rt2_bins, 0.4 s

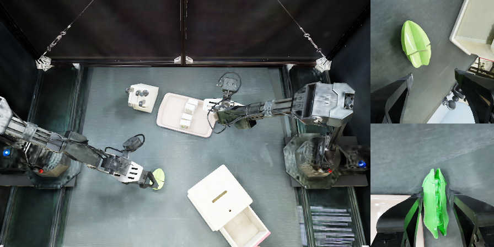R 226 -159 24, 60 -14 -79, -21 -98 2, 32. L -95 114 74, -16 -65 -74, -24 -70 67, 60. Camera -255 1 1016, 37 -1 -93, 0 -100 1

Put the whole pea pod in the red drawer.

0 110 126 167 139 135 125 255 128 128 128 128 128 128 0
